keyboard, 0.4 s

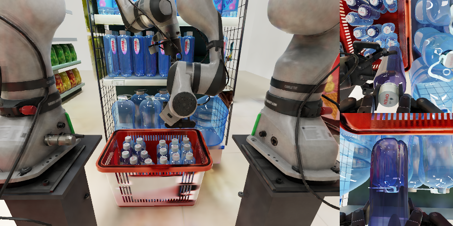R 43 291 792, 0 36 93, -100 2 -1, 58. L 40 170 787, 21 98 -2, 5 1 100, 32. Camera 735, 0 39 92, 100 -1 0

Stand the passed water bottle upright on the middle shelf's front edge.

R> r1 x40 L> w1 x32
